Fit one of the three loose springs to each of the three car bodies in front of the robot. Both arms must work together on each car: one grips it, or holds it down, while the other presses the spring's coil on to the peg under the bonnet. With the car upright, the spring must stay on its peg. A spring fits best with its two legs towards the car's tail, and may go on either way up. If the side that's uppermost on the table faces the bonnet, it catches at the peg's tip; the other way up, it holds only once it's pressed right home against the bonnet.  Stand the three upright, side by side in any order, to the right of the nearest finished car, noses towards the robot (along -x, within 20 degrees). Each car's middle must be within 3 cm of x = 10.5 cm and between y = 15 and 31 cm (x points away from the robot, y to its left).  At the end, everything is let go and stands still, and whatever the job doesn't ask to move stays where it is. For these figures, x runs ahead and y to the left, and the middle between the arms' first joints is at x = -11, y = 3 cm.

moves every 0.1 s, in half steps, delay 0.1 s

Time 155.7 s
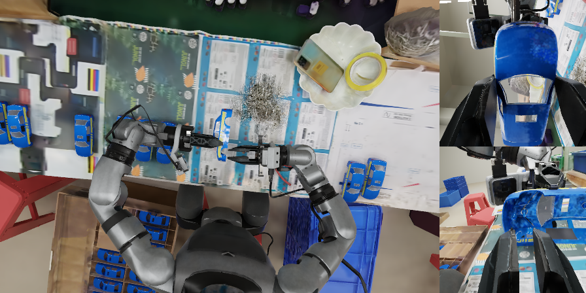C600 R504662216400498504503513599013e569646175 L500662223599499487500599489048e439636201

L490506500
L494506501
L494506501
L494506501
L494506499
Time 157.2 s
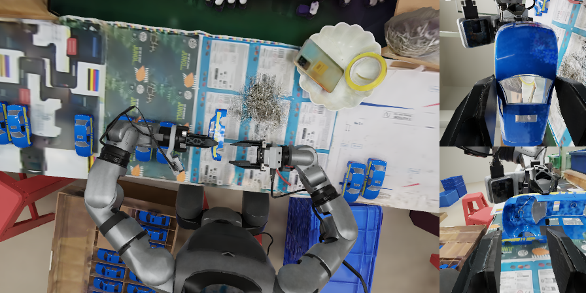C600 R505662216400500505505514599039e571645174 L497664223599511487488599491048e436634199

R512488498501498492500 L483514487506502537490
R514486500500498490500 L483516485504502538490
R518486499500498488500 L483518485505502540490
R520484499500498486500 L485518484505502540490
R520482499500498486500 L485518484505502540490
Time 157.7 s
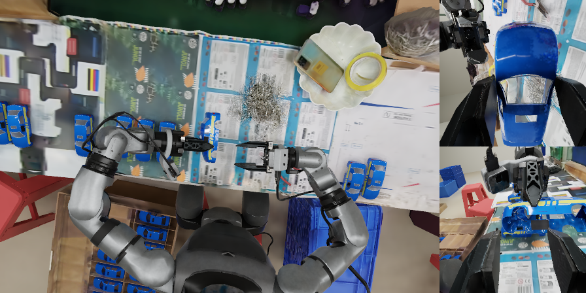C600 R509660215400508503505513599039e574640174 L491669220590542487457590497048e432627196

R520482499500498486500 L483518483505502540490
R520482499500498486500 L481520483505502540490
R522482498498498486500 L481520483505502540490
R522482498498498486500 L481520485505502540490
R522482498500498486500 L483520483505502540490
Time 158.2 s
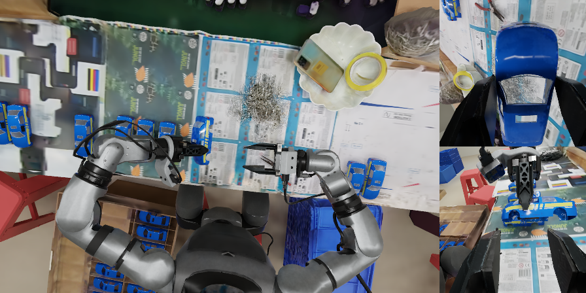C600 R514656215402519502505513599039e578632173 L486673218571569489431572503048e429621194

R520482499500498486500 L481520483505500542490
R520484499500498488500 L481520483503500542490
R518486499498498490500 L479520483503500542490
R516488501498498490500 L481522483503500542490
R514488502501500492500 L479522481505500542490
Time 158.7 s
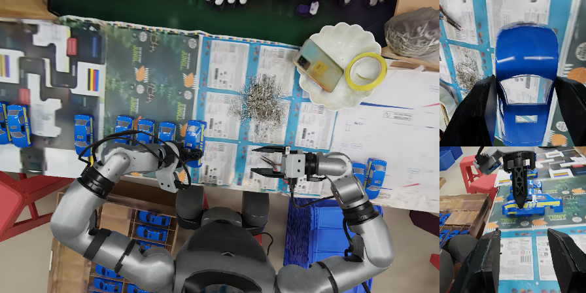C600 R519653214404529500504514599039e580627172 L480677214542591492410542508048e429619194

R514490502501500492500 L477522482505500542490
R509492503 L479522481505502542490e506512509
R505494503 L477522484504502544490e508516513
R503496504 L481520485505502540490
R503498504 L482520489506502537490
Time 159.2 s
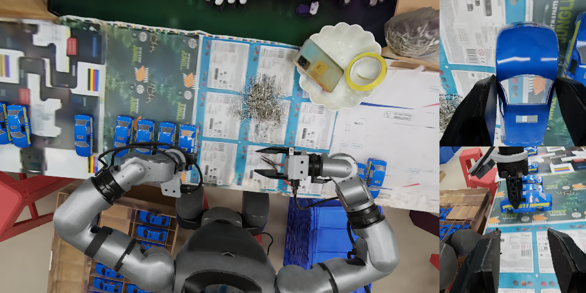C600 R520652213405532499504514599039e580625171 L475681212514599496402514512048e430620195

R503498506 L486520488505500528490
R503498506 L491526493503500516490
R503498506 L493528497501500508490
R503498504 L495532497
L496530499501500506490
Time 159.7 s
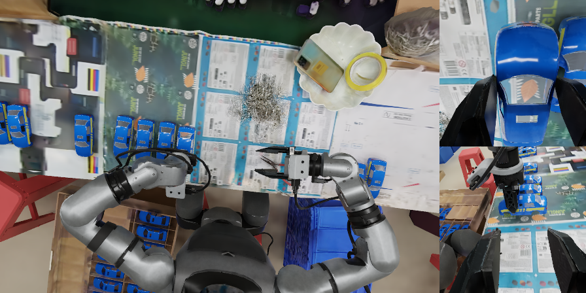C600 R520652214405532500504513599039e580625171 L473686210503600498401503512048e432622197

L498528498
L500524498
L498522498
L500520498500502502490
L500518498
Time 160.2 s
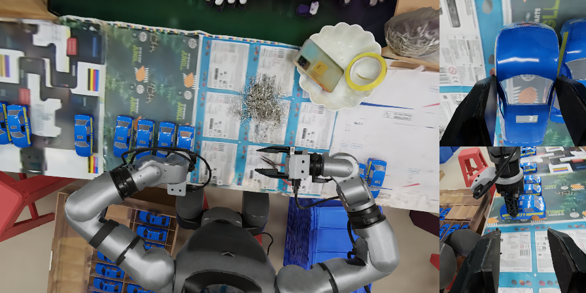C600 R520652214405532500504513599039e580625171 L473690210501600498401501512048e433624198

L500518498
L499518496
L499516496
L500516498
L502516498
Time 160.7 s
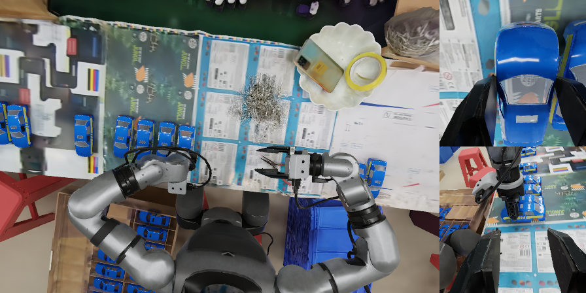C600 R520652214405532500504513599039e580625171 L473693210500600499401501512048e433626199

L501516496
L501514496
L499514496
L500514498
L499516496
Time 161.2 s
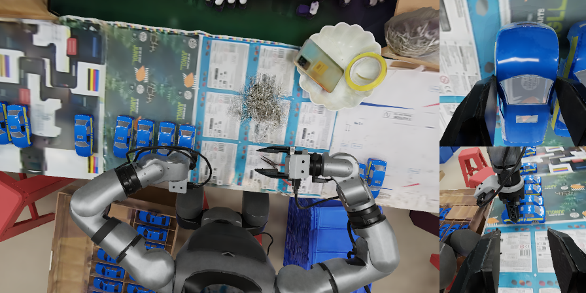C600 R520652214405532500504513599039e580625171 L473695210500600499401501512048e434627199

L501516496
L501516496
L502510498
L499508496
L501506496
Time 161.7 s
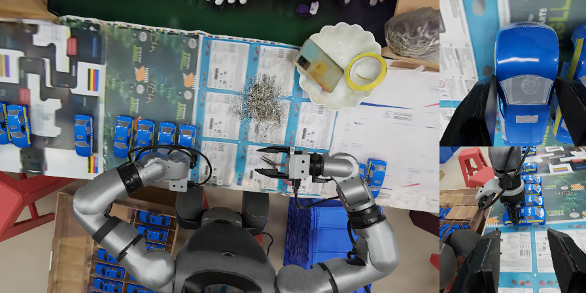C600 R520652214405532500504513599039e580625171 L473697210500600499401501512048e434628199

L501506496
L501504496
L499504494
L499504496
hold
hold
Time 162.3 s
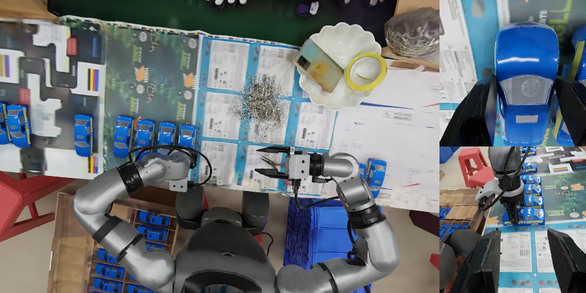C600 R520652214405532500504513599039e580625171 L473697210500600499401500512048e434628199

hold
hold
L502500498498500500514
L502500498498500500507
L500500500500500500505
hold
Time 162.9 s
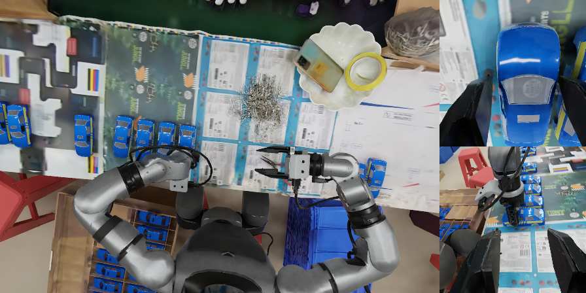C600 R520652214405532500504513599039e580625171 L473697210500600498401500513055e434628199

hold
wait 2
L498482500
L500462500
L500430500
L502412498
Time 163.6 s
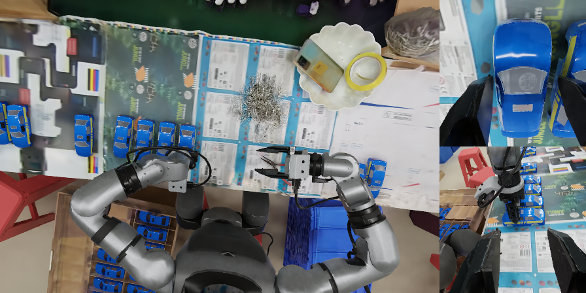C600 R520652214405532500504513599039e580625171 L472692211500600500401500511055e433625197

L483404497
L471406495
L459408495496502499525
L459410495495504497526
L463424496495502497515
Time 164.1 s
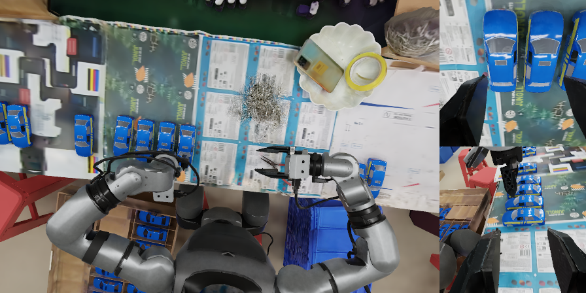C600 R520652214405532500504513599039e580625171 L465671211499600500401499512078e428615191

L469436499
L486462500
L496482501
L502494502
L502496502
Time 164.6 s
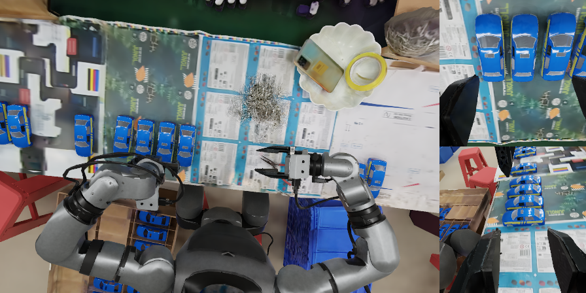C600 R520652214405532500504513599039e580625171 L461664211499600499401499512079e426612187

L502496502
L503496504
L502496502
hold
hold
hold
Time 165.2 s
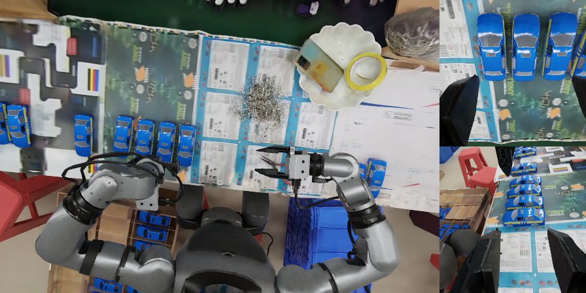C600 R520652214405532500504513599039e580625171 L461664211500600498401501512079e426612187

hold
hold
hold
hold
hold
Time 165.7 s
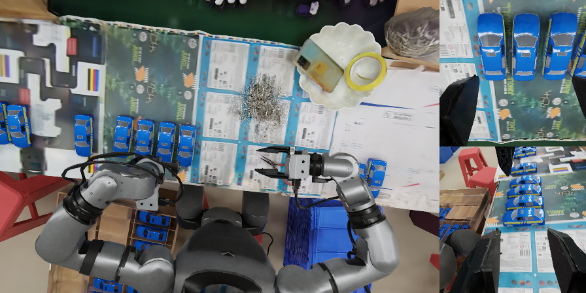C600 R520652214405532500504513599039e580625171 L461663211500600499401501512079e426612187

hold
hold
hold
hold
hold
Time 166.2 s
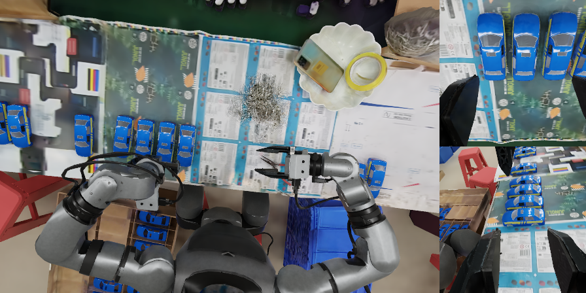C600 R520652214405532500504513599039e580625171 L461663211500600499401501512079e426612187

hold
hold
hold
hold
hold
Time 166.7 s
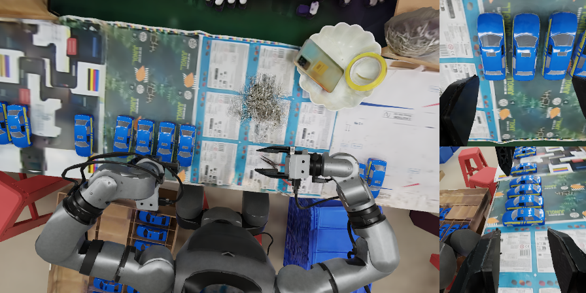C600 R520652214405532500504513599039e580625171 L461663211500600499401501512079e426612187

done
